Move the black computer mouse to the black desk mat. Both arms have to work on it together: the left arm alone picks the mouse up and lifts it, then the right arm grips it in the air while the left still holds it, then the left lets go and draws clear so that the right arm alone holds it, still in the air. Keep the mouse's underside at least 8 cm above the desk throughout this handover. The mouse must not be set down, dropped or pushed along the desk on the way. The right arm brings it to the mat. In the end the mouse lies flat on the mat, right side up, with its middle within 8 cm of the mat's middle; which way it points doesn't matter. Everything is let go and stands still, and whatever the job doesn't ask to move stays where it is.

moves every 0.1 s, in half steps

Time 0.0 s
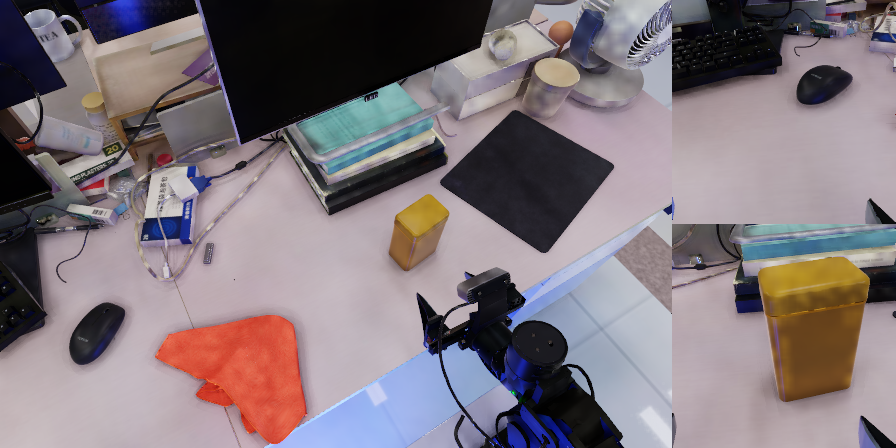C559 R546665328456528585590508544088 L416663250457529586590505544088

L493502517498506499500
L488502532495514497500
L476498574493530496500
L469492607495544497500
L458488628498554499500
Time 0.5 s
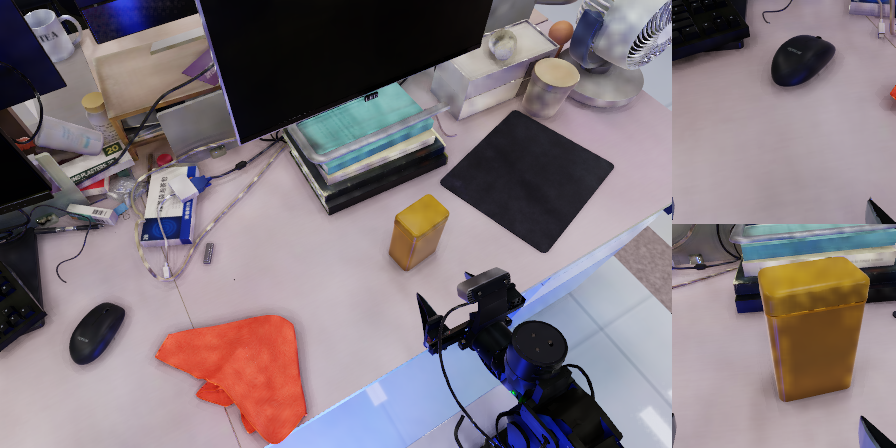C559 R546665328456528585590508544088 L410670264476544587597501526088

L457492635496558502500
L457508630492558502500
L461526623487558502500
L470538605484556500500
L478540587481554501500
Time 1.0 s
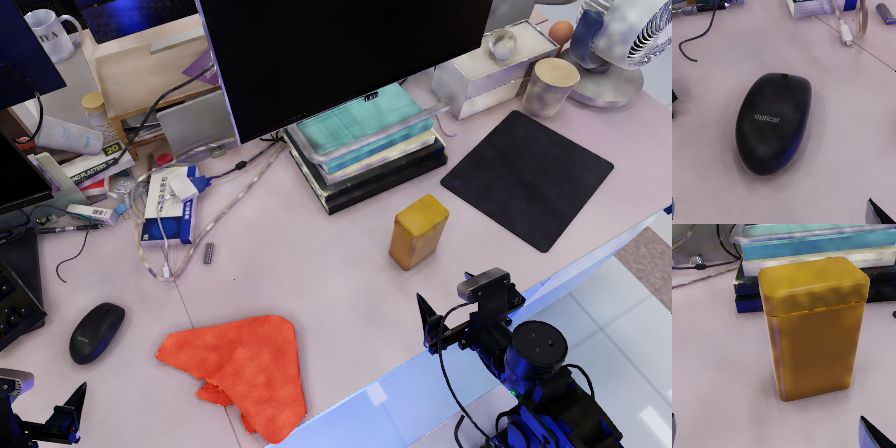C559 R546665328456528585589508544088 L398675294514553584599501484088

L490530557486542501500
L501520531489530498500
L507510511495516497500
L510500503499508497500
L509496501
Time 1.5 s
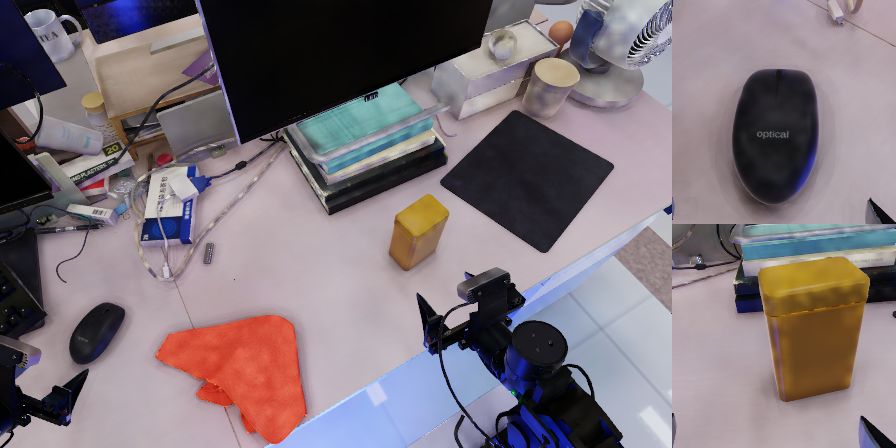C559 R546665328456528585589508544088 L396679300525559577595500469088

L506494501
L506494501
L506494501
L504496500
L503498499
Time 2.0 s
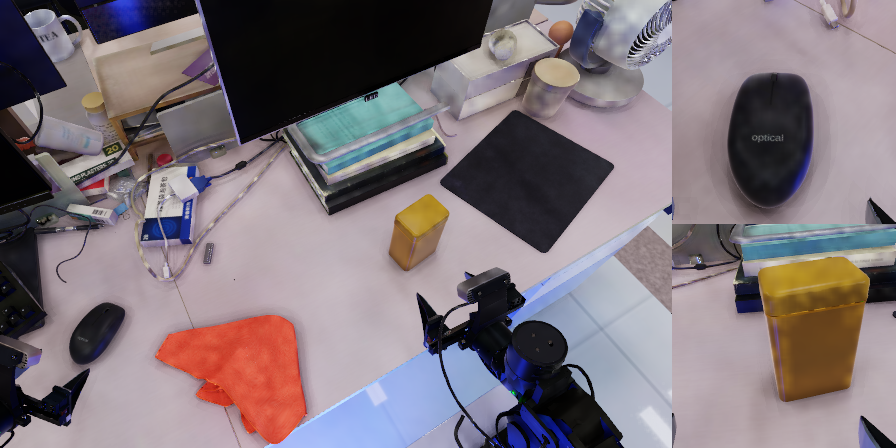C559 R546665328456528585589508544088 L397679300527558577595499468088

hold
hold
hold
L503510515
L504522530500502500500
L507536543
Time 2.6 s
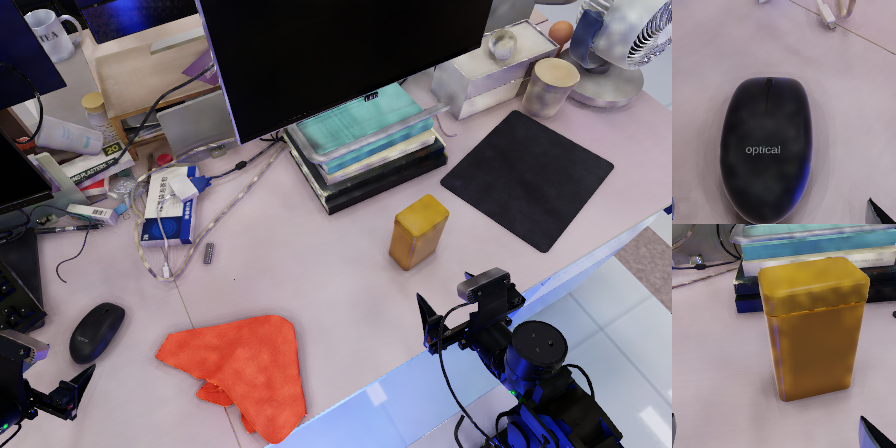C559 R546665328456528585589508544088 L398681303529558576594499466088

L507542548
L506536545
L503528539
L497516526
L495512516
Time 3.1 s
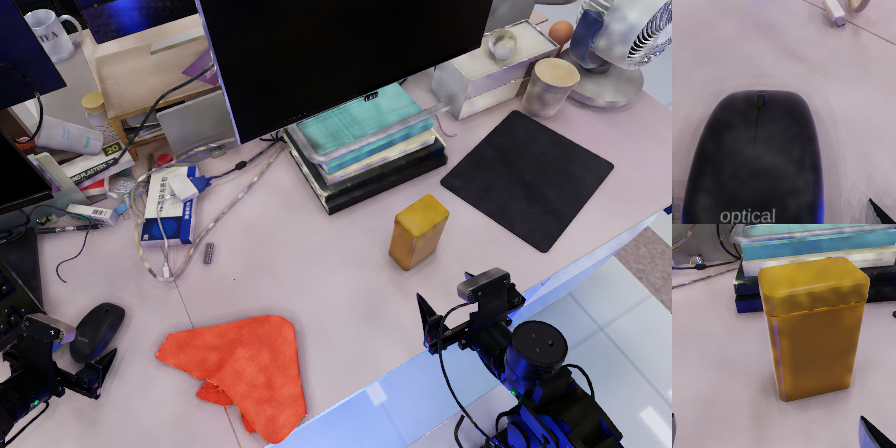C559 R546665328456528585589508544088 L401688311529558576594498465088

L495506509501496503460
L494504506501498503460
L494502503499498502460
L495502501499498502460
L496502500499498502460
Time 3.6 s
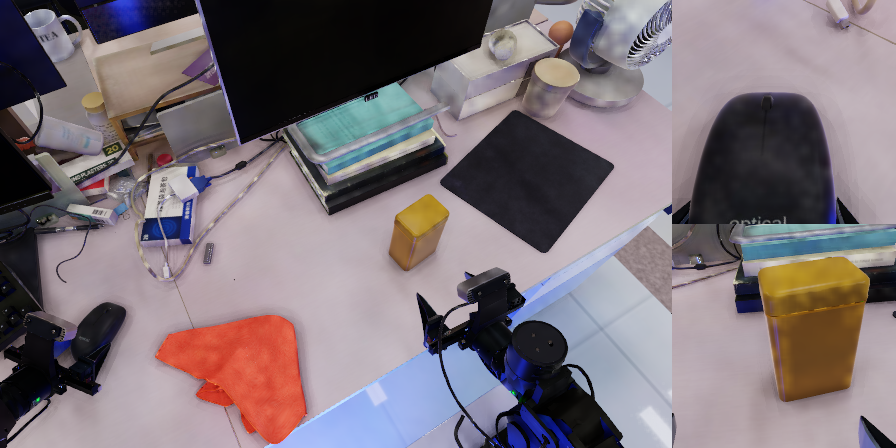C559 R546665328456528585589508544088 L401689312529557577594499465059

L496504500499496502460
L496504500
L496502500
L496502500
L497502498
L497504498
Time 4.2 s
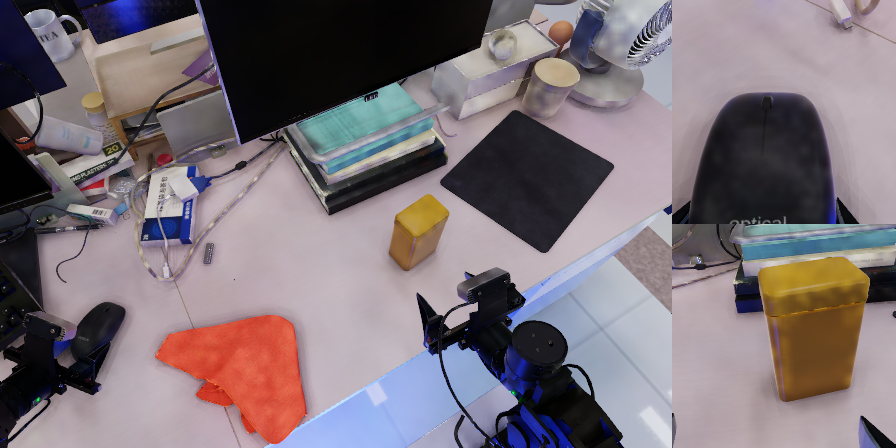C559 R546665328456528585589508544088 L401689312529557577594499466059

L498502499
L498502499
R489496496498492499500 L498484499
R476492493497484498500 L498466499
R446478485496462495500 L511426497500506500490
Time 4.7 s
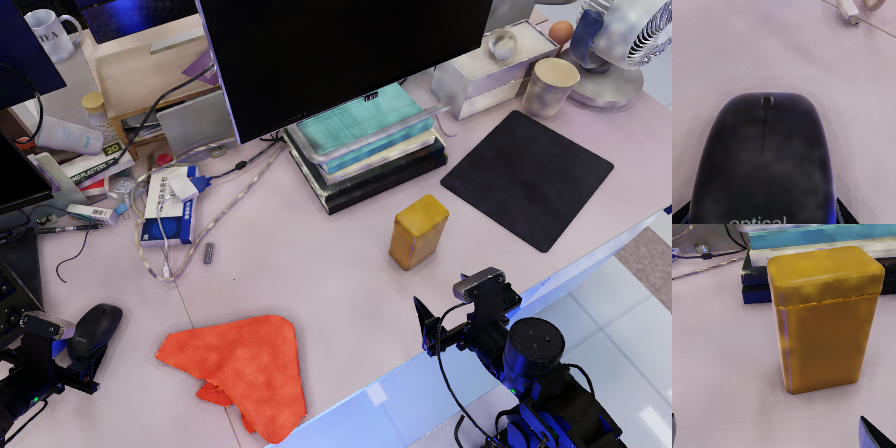C559 R543666327451533581587508549088 L400687311526560575595499468059

R421464477499446495500 L526388499504514498490
R407456469499434495500 L552372493506524497490
R404456466500430493500 L581380484506532494490
R402460462501428491500 L614398471504540493490
R403464460502428489500 L631408465504542493490
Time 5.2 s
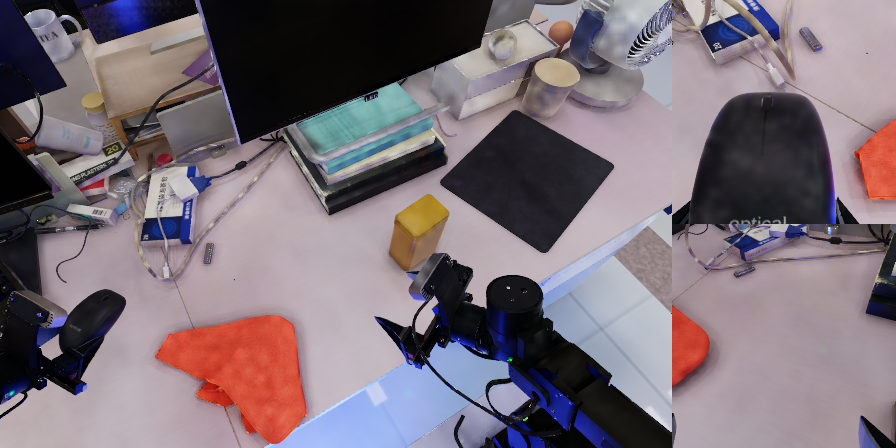C559 R523660320421542546553507585088 L413663308537561570588501453059

R404466458502430489500 L642422462505542491490
R408468456503430490500 L643436460505542491490
R412472452502430489500 L642456457503540490490
R413474450503430488500 L641466456505540491490
R415478447504428489500 L638476457503540490490
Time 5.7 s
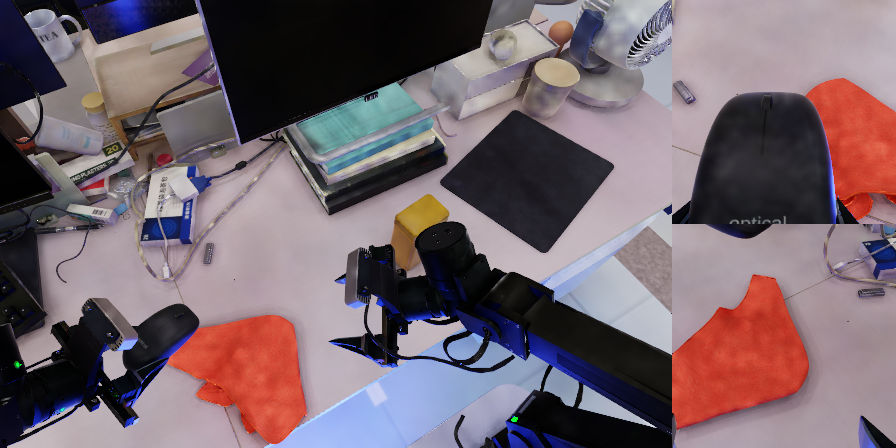C559 R501653311414550500502504600088 L444653298556561557571500430059

R416480445504428489500 L634480460505538491490
R427484446506430490500 L617482466503538490490
R439486449505434491500 L598482471505536491490
R463490460504450493500 L568482479505528491490
R477492468500464496500 L549482487503522490490
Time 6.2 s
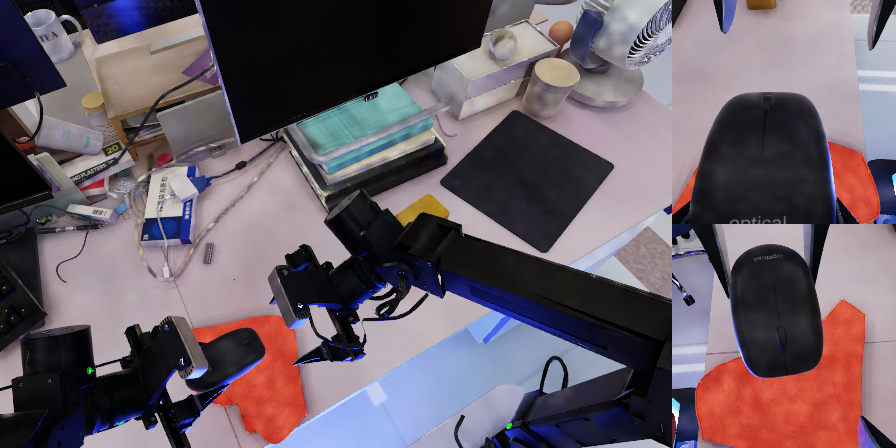C559 R486651303426558466459501591088 L464653292566561543554500416059

R493494480498480499500 L530482492503514490490
R499494486497490501500 L519482495503510490490
R502492489496494502500 L515482497503506490490
R501492491496496502500 L515482497503506490490
R501492491496496502500 L514482499503506490490
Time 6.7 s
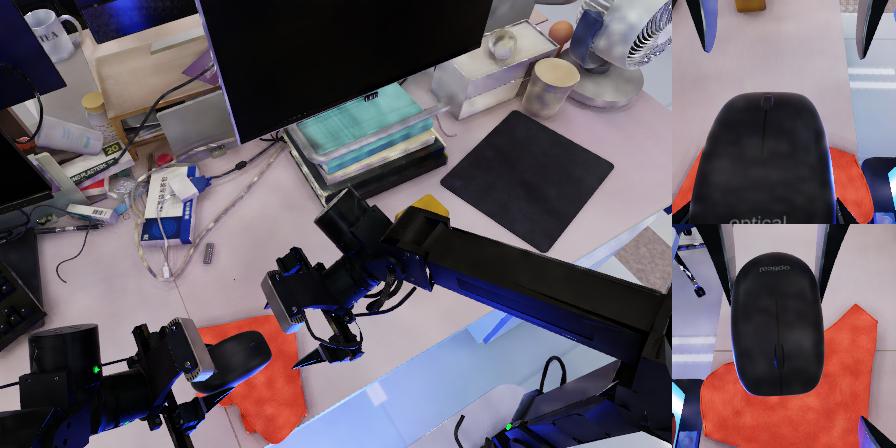C559 R485651301430560462452500588088 L466653291568561541552500414059

R501492491495496501500 L513482498503506490490
R500494493 L510486499502506492490
R500498496 L507490500
L503496499
hold
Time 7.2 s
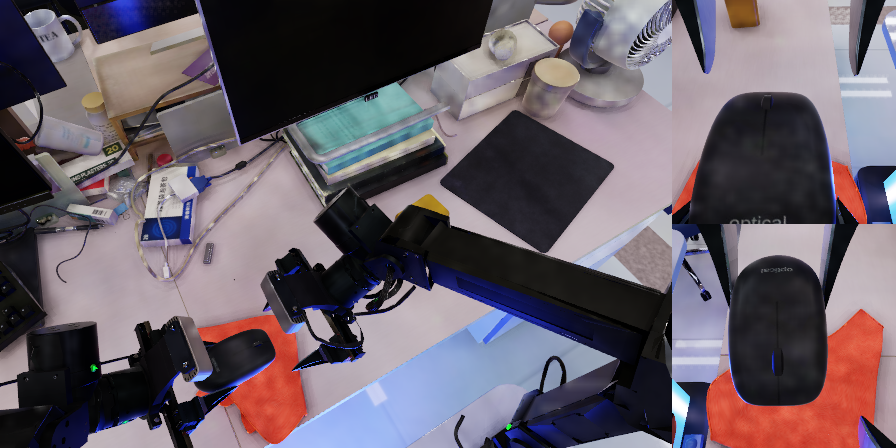C559 R485650300430558459451502587088 L468651291571558540549499413059

hold
hold
hold
R484502495
R468502491500498500500
R452504486
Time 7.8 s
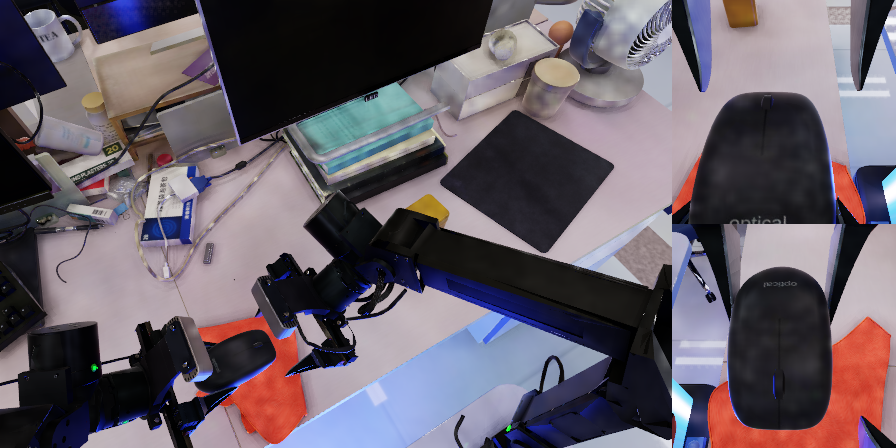C559 R481650298431558457449503586088 L468651291572558539549499413059

R446504485503500499500
R452506486
R462504490
R474504497504506500500
R483502502503504502500
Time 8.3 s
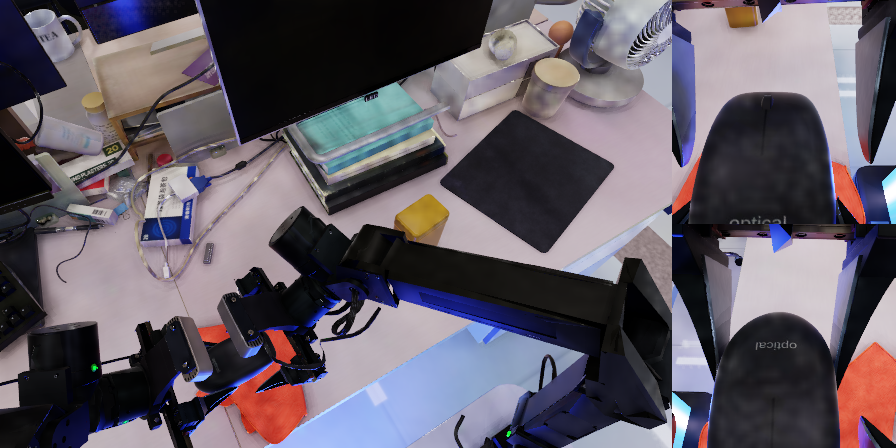C559 R473651293431558456447502585088 L468651291572558539549499413059

R490502506503504499460
R496504507503504499460
R497500505503504499460
R499500506503504499460
R499500506503504499460
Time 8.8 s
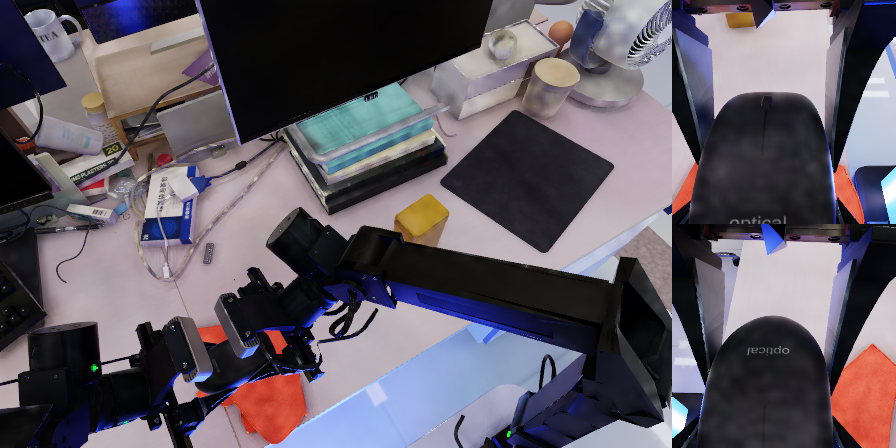C559 R472651294431558457448502585059 L468651291572558539549498413059

R500500504503502499460
R500500504
R500502504
R500502504
R500502504
R500502504
R500502504
hold
L500500500500498500529
L500500500500498500529
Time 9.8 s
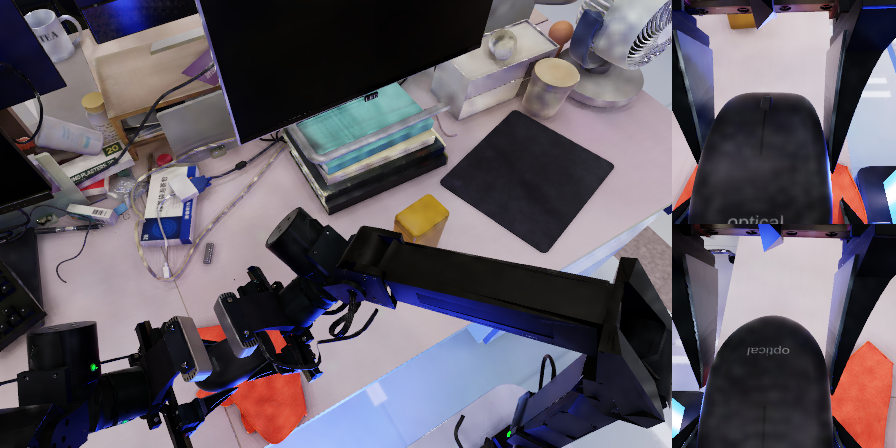C559 R472652294431559458449501586059 L468651291572557540549499413063

L501500498499500502524
R500492488495496504490 L500504496499500502506
R500492488495496504490 L500504496
R499494490495496504490 L499504497
R500494493
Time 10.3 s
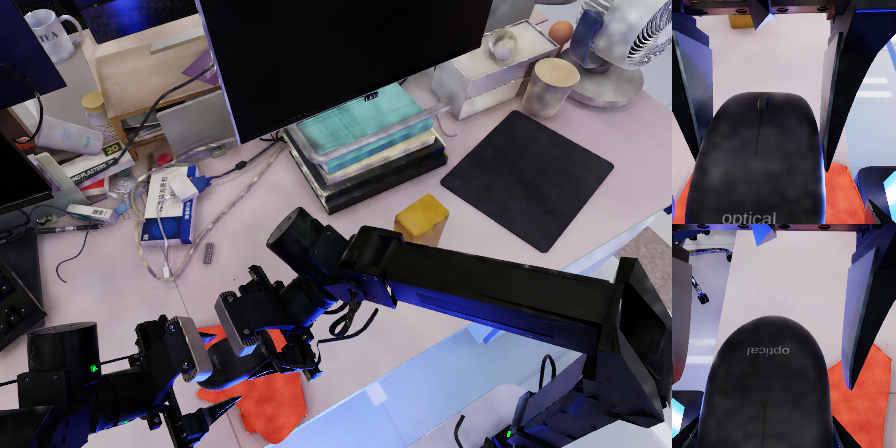C559 R472652295431559459450501586059 L468651291571557540549499413087

R500496496 L484496491
L471490483
R510492506 L436478463
R522488515500504500490 L414464446
R552478534500514500490 L409460438
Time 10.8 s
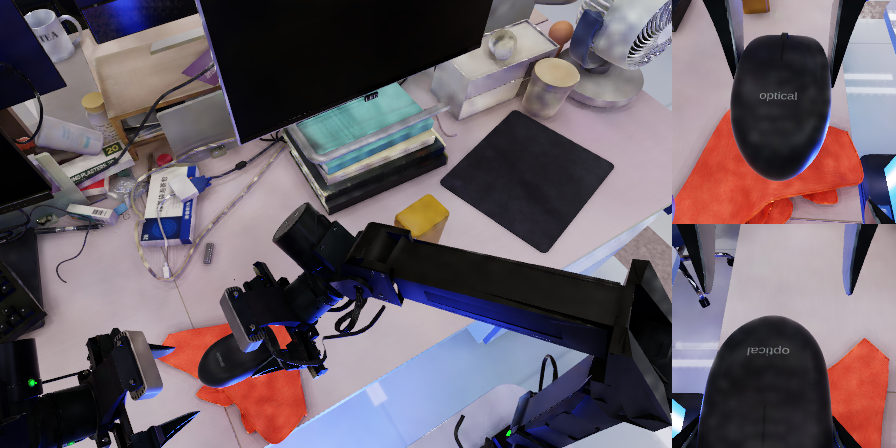C559 R475650296429558460451501587059 L453647285569559542552500414087

R575472550501524498490 L419464440500506496500
R599468569499530497490 L447474456500506496500
R610468577499534497490 L471484470499506495500
R617474581498534496490 L491490483500506496500
R617478581497534498490 L501494491500504496500
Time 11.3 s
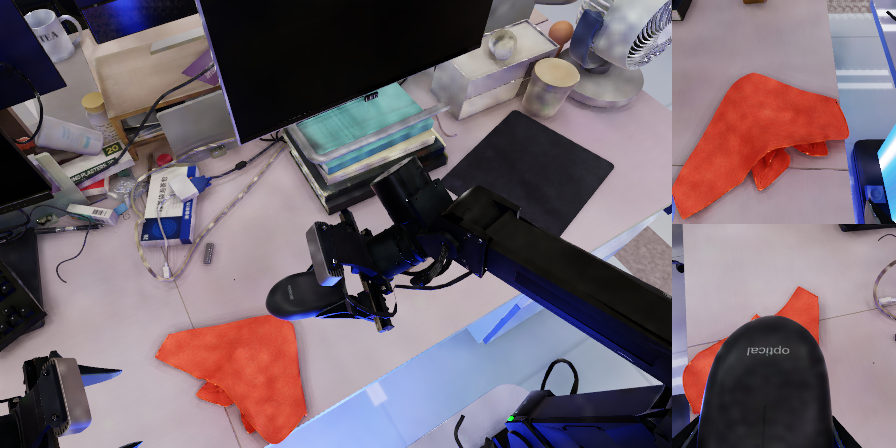C559 R496641313421558479474500597059 L443642277570559540549500413087

R616482579497532498490 L505496499
R615480580498532499490 L504496500501500494500
R615482580500532500490 L503496499500500493500
R615484580500532500490 L504496500
R615490580498530499490
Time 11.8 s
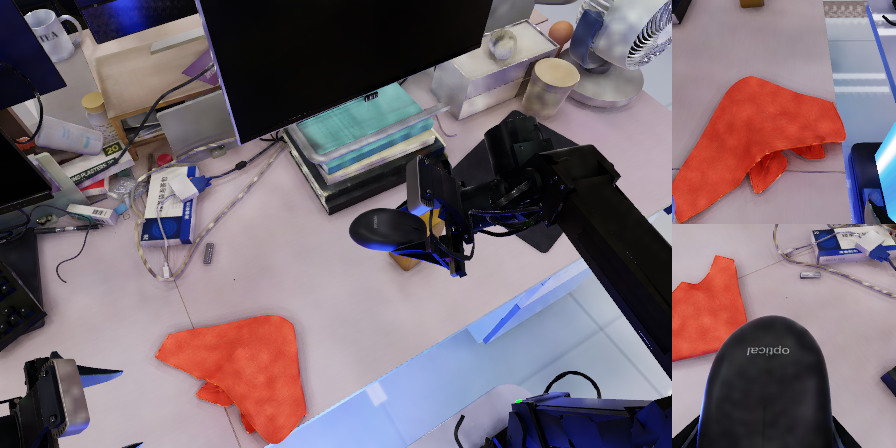C559 R527636337419558506508500600059 L443642277571558539549499413087

R614494579497530501490
R613500581497532501490
R612502583496532502490
R612506585496532502490
R613510584496532502490
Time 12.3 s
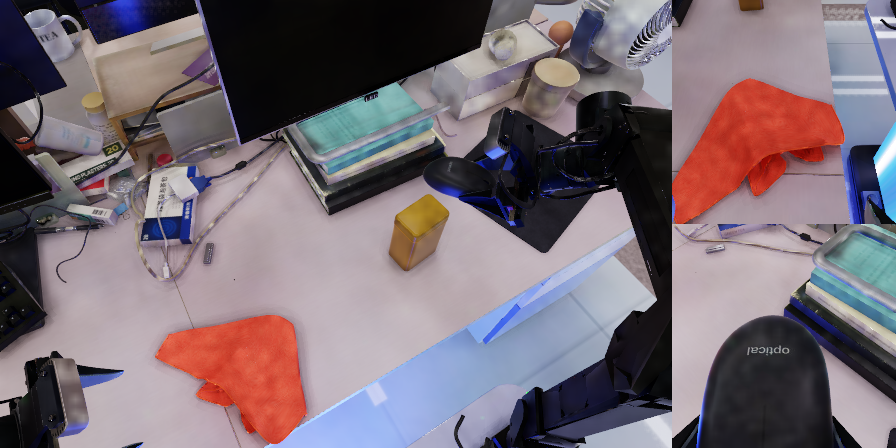C559 R555637358424559528535501593059 L443642277572557539549499413087

R612516583499534502490
R611522584499534502490
R610530589498534503490
R610538589498536503490
R608552585499536502490
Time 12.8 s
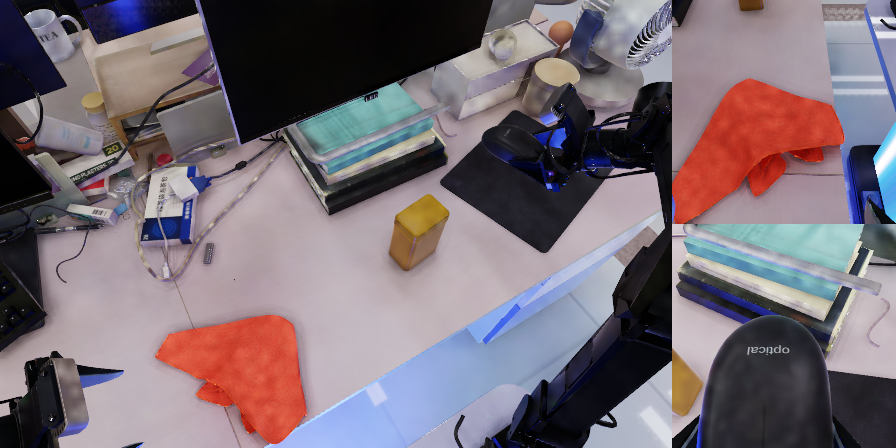C559 R581644379434558548560501580059 L443642277572557539549499413087

R606562584497538501490
R600582578498538499490
R596594574498540499490
R578608561498538499490
R566616550497538498490
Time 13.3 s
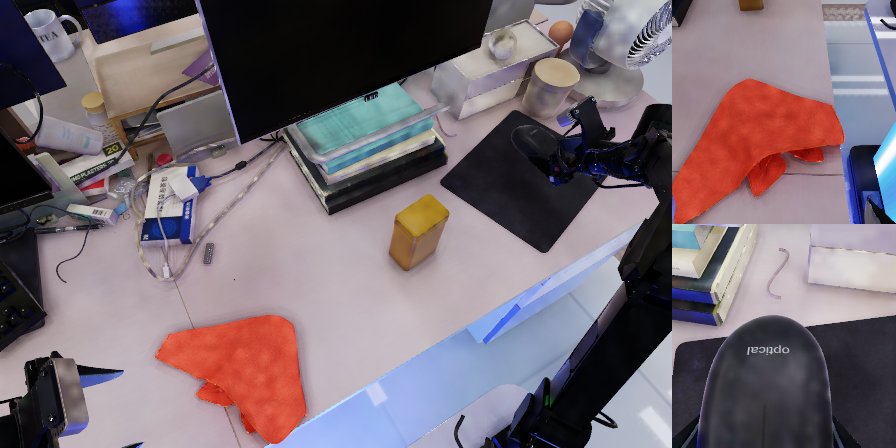C559 R601665395450558564580503560059 L443642277572557539549499413087

R545606535499530497490
R532594525500522496490
R521574516502512497490
R516564509499508497490
R510544506
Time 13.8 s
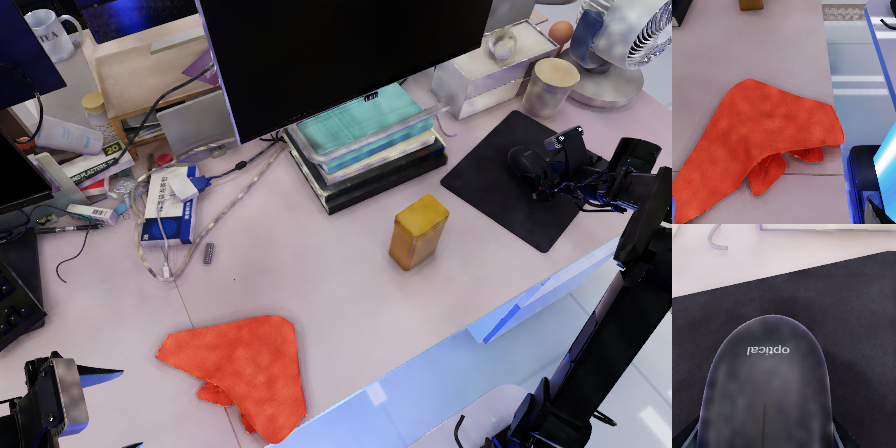C559 R606684399457558570586503551059 L443642277572557539549499413087

R510532503
R508522502
R507522500
R505522499
R505520499
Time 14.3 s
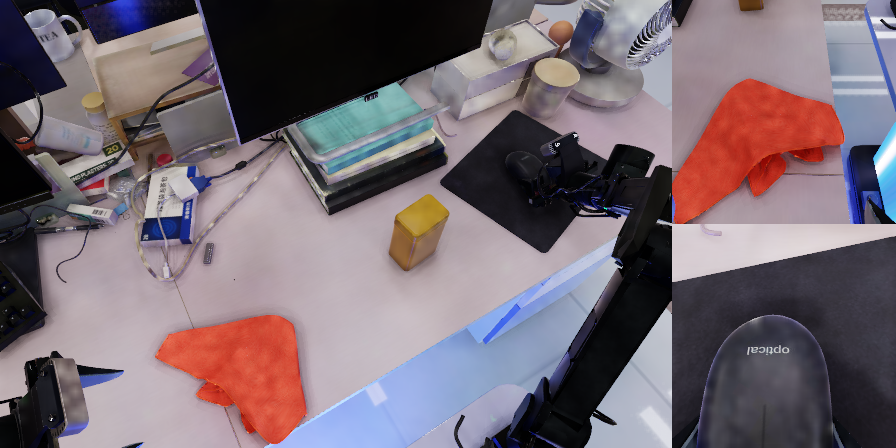C559 R606688399458558570586502550059 L443642277572557539549499413087

R507514500
R507512500
R507510500
R507510500
R507510500
R507510500
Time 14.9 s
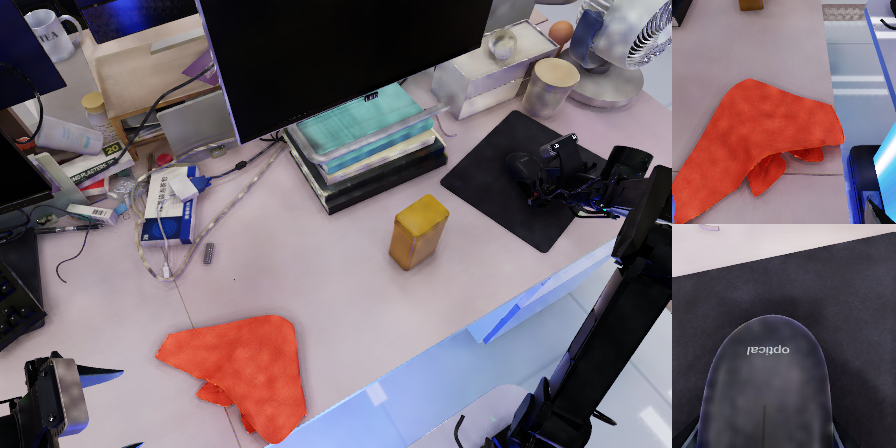C559 R606689399458558570586502550059 L443642277572557539549499413087

R504506500
R504506500
R503506499
R503504499
R503504499
R503504499
R501504498
R501504498
R501504498
R501504498
R501504498
R501504498
R501504498
R501504498
R501504498
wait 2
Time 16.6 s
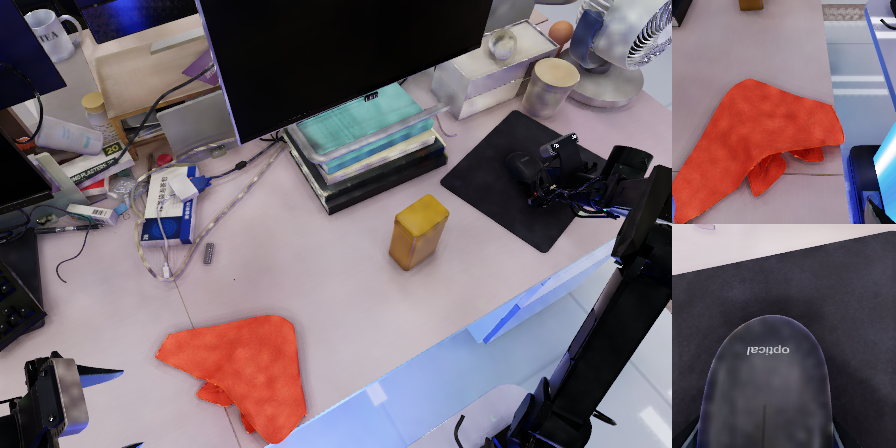C559 R606689400459558570587501550059 L443642277572557539549499413087

R501502498500500500529
R501502498500500500529
R498500499500498500524
R493490500503496502505
R495490501
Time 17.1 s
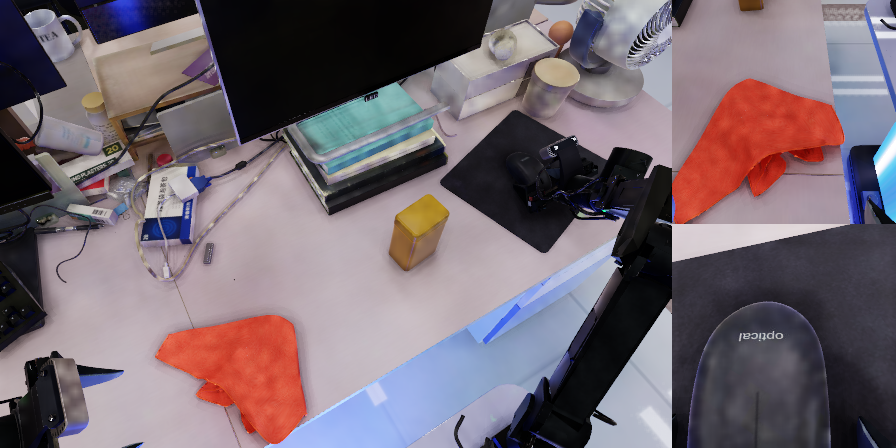C559 R607690399460560570588502548086 L443642277572557539549499413087

R495492501
R495492501
R501472494
R507454483
R522420466
R530402452
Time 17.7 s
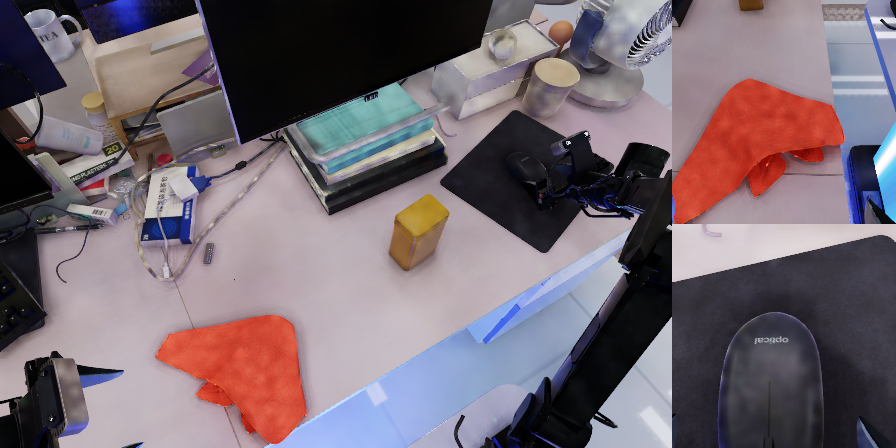C559 R609681395459559570587503549086 L443642277572557539549499413087

R527416453
R520438461
R509468480
R501484494
R499490502
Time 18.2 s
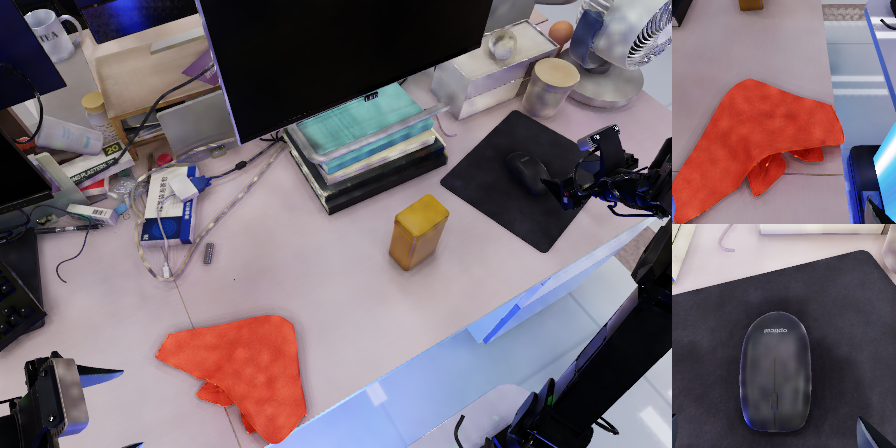C559 R613672388459559569587503549086 L443642277572557539549499413087

R499490502
R501490503
R501490503
R501492503
R501494503
hold
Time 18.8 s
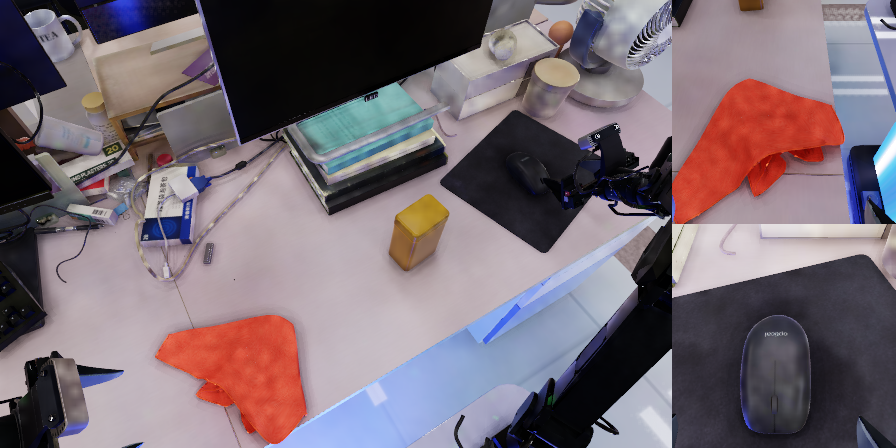C559 R613671389459559570587503549086 L443642277572557539549499413087

hold
hold
hold
hold
hold
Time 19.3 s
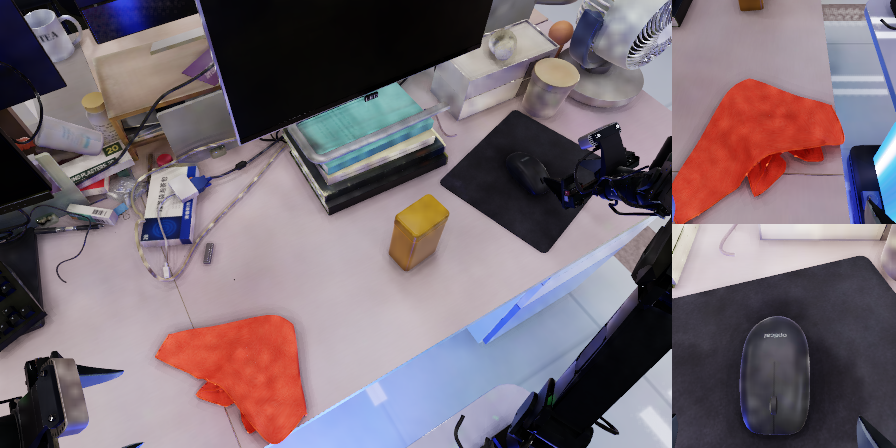C559 R613671389459559570587502549086 L443642277572557539549499413087

hold
hold
hold
hold
hold
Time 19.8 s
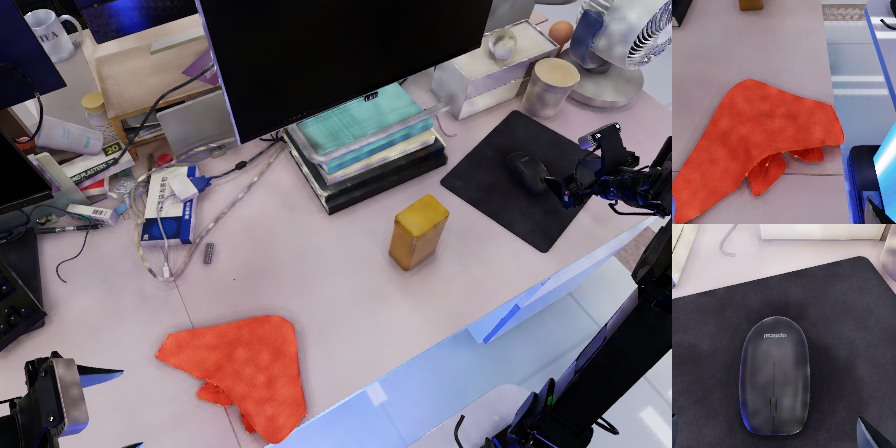C559 R613671389459558570587502549086 L443642277572557539549499413087

hold
hold
hold
hold
hold
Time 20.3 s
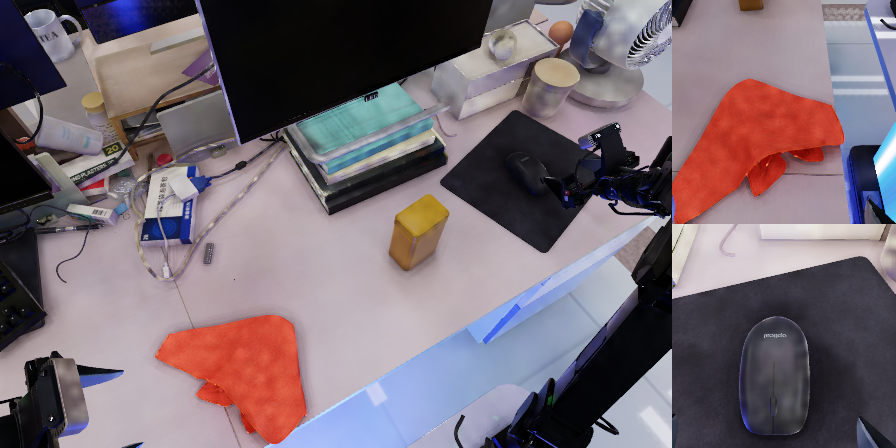C559 R613671389459558570587502549086 L443642277572557539549499413087

done
